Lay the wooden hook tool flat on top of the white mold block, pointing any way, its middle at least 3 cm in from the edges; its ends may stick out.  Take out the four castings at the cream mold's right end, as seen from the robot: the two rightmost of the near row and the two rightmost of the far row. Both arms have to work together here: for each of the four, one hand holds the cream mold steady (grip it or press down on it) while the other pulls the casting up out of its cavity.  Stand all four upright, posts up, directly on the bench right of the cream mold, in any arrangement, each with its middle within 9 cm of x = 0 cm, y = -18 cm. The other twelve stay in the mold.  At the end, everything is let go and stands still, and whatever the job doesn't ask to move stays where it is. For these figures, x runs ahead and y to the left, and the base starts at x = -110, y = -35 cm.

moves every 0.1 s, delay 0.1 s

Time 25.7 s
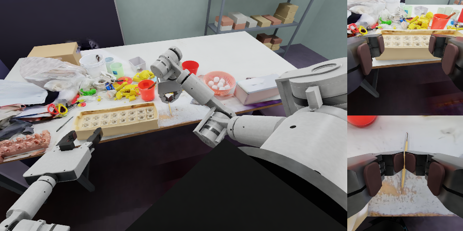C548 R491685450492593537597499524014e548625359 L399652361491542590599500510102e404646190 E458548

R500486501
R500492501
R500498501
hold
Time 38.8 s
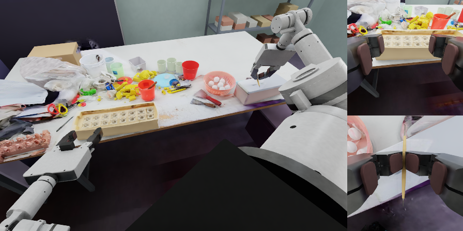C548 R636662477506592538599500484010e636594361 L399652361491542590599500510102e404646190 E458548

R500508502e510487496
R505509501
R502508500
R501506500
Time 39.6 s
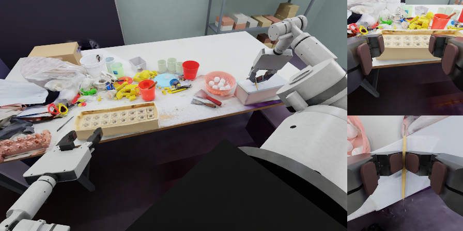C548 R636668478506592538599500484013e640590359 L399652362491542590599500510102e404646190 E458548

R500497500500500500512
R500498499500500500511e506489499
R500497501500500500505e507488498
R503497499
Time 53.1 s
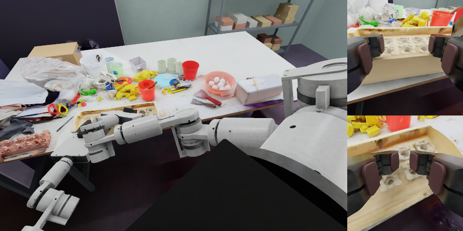C548 R446681419516565574597502477030e511608341 L396675395505532594600497496102e393636208 E458548

L500502499
L500503499
L500503499
L500502499
L500502499
L500503499
L500503499
L500502499
L500503499
L499503499
L500502499
L500502499
R500501500 L500503499
R500501501500500500493 L500503499
R500501500500500500493 L500503499
L500503499
R500501500500500500495 L500502499
L499502499
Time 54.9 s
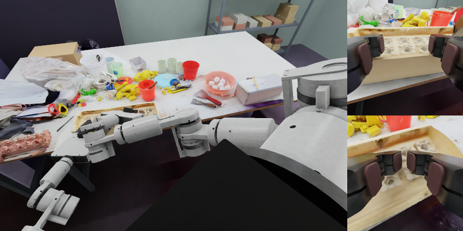C548 R446681419516565574597502477020e511608341 L396675395505532594600497496102e393636208 E458548

L499503498
L500503499
R500501501 L500503499
R500501501500500500496 L500502499
R500501501 L500503499
R500501501500500500507 L500503499
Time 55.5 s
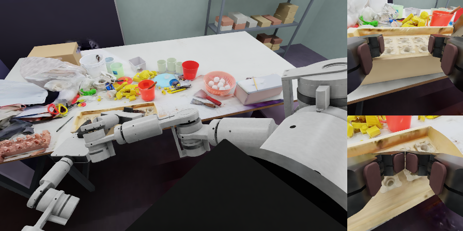C548 R446681420516565575597502478013e511608341 L396675395505532594600497496102e393636208 E458548

R501501501 L500503499
Re502498505 L500503499
Re501498505 L500502499
L500502499
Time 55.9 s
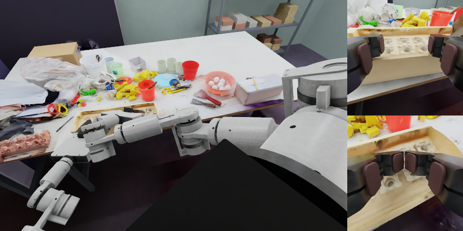C548 R446681420516565575597502477013e511607342 L396675395505532594600497496102e393636208 E458548

L500503498
L500503498
L500503499
L499503499
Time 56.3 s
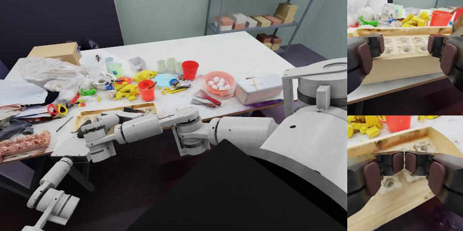C548 R446681420516565575597502477013e511607342 L396675395505532594600497496102e392635209 E458548

L500502499
L500503499
L500503499
L500502499
L500502499
L500503499
L499503499
L499503499
L500502499
L500503499
L500503499
L500502499496501502500
L500503499492501502500
L499501500492501503500
L499500501492501503500
L499501501492501503500
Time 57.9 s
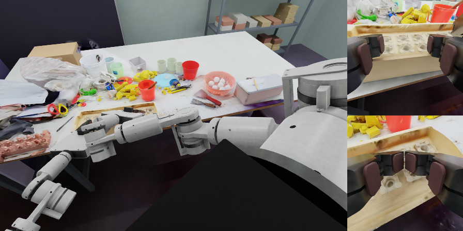C548 R446681420516565575597502477013e511607342 L397675396505542591600497496102e386630213 E458548

L499501500492501503500e497487515
L500501500492501502500e503489516
L500500500500500500500 B500500500
L500500500500500500500
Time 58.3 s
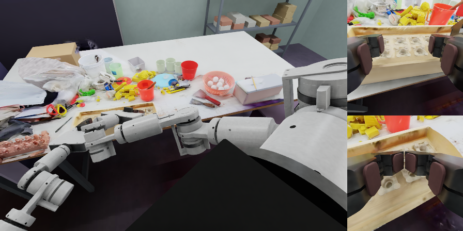C548 R446681420516565575597502478013e511607342 L398673396506545589600495496102e382625216 E458548

hold
hold
hold
hold
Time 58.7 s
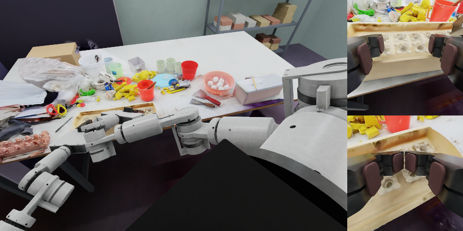C548 R446681420516565575597502478013e511607342 L397674396505547588600494497102e382625216 E458548

hold
L499499498500500501479
L498499496499500502479
L499499496499501502480
L497499496500501502484e507507496
L496499496500500502482e511509496
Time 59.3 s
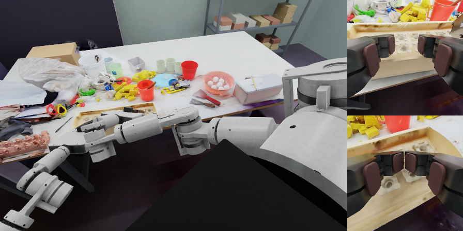C548 R446681420516565575597502478013e511607342 L396673395504547588600497497060e381625215 E458548

L499500496499500500483
L500500497
L498499498500500501483e508505498
L498500497499500502483e510507498
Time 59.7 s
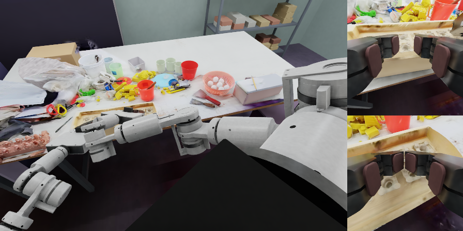C548 R446681420516565575597502478013e511607342 L396673393504548588600499496035e383627214 E458548

L500500497
L500501499
L500503500
L500502500
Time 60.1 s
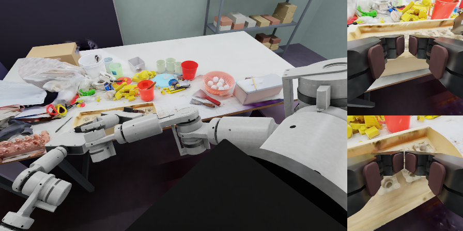C548 R446681420516565575597502478013e511607342 L395673393503549587600500496021e385628214 E458548

L500503500e507505499
L500503500e509505499
L501502500
L500502499
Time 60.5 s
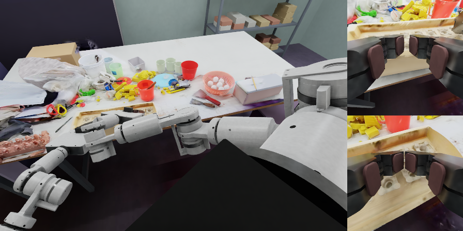C548 R446681420516565575597502478013e511607342 L395674393503548587600500496022e387629214 E458548

L500502499
L500503500
L500502500
L500502500
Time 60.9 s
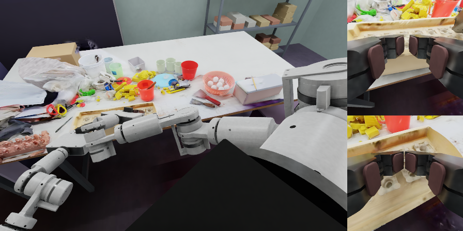C548 R446681420516565575597502478013e511607342 L395674393504548587600499496022e388630214 E458548

L500503500
L500502500
L500503499
L500503499
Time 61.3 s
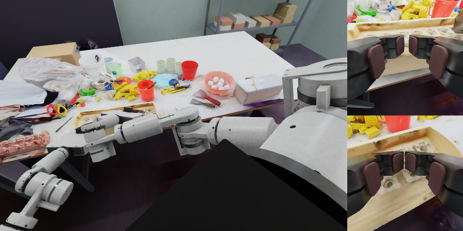C548 R446681420516565575597502478013e511607342 L396674393504548588600499496022e388630214 E458548

L499503500
L500502500
hold
hold
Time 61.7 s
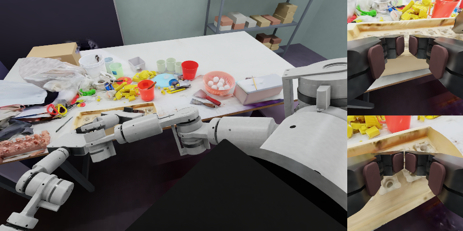C548 R446681420516565575597502478013e511607342 L396675393504548588600499496022e388630214 E458548

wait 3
R500497499
R500495499
R498495496500500500520
R497495494500500500520
R497499496500499500506
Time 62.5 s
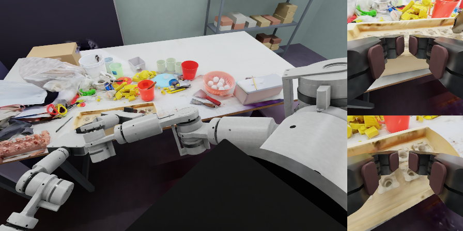C548 R446681419516565575597502477029e511607342 L396675393504548588600499496022e388630214 E458548

R499502498
hold
R500501500
R500502501
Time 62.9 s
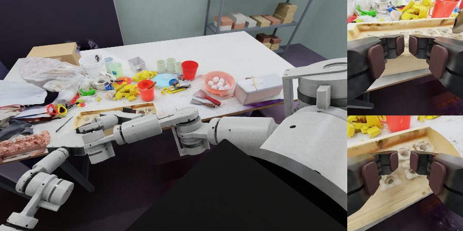C548 R445680418515565575598502478032e510607342 L396675393504548588600499496022e388630214 E458548

R500503501
R500502501
R501502501
R501502502
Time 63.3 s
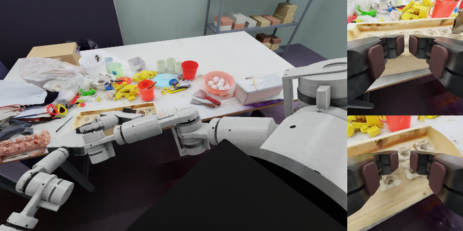C548 R445681418515565575598502478032e510607342 L396675393504548588600499496022e388630214 E458548

R500502502
hold
R500502501
R501502501
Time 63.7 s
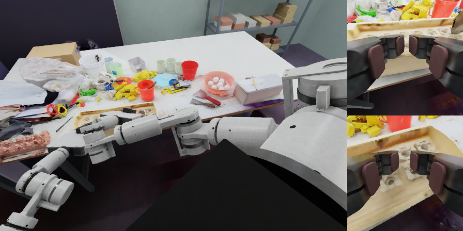C548 R445681419515565575598503478031e510607342 L396675393504548588600499496022e388630214 E458548

R501502500
R502505498
hold
hold
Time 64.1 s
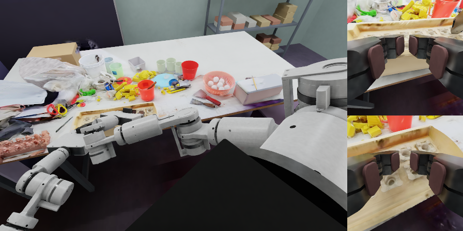C548 R444681419515564575598503479030e511607342 L396675393504548588600499496022e388630214 E458548

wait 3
R501496500
R501491500
R499491499503498498500
R497492498507496496500
R496493497510495495493
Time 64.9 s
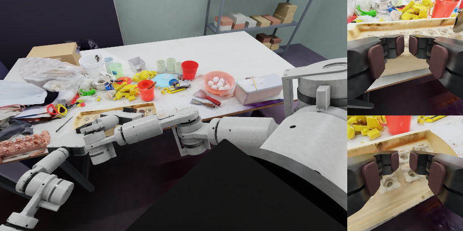C548 R445679419515562577598501480032e511608341 L396675393504548588600499496022e388630214 E458548

R496493495511494494493
R498498497506496496500
R499502500
R500502501
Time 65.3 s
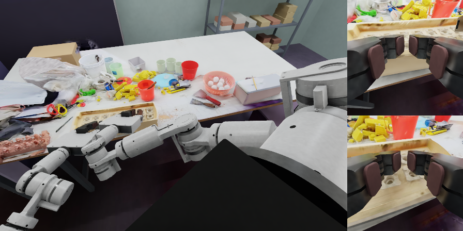C548 R444678418514552584599496486024e510610336 L396675393504548588600499496022e388630214 E458548

R500502501
R500502501
R500502502
R501502502
